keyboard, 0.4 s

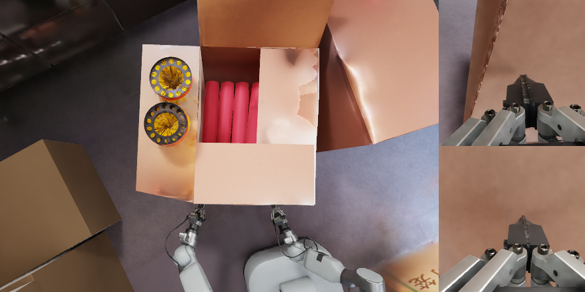R 292 1399 -195, -35 30 88, 84 -31 44, 0. L -82 1325 -184, 29 49 82, 92 -37 -10, 0. Camera 1794, 0 100 8, 100 0 0

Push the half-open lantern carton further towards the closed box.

R> d1 r9 w13 e1 L> r10 w12
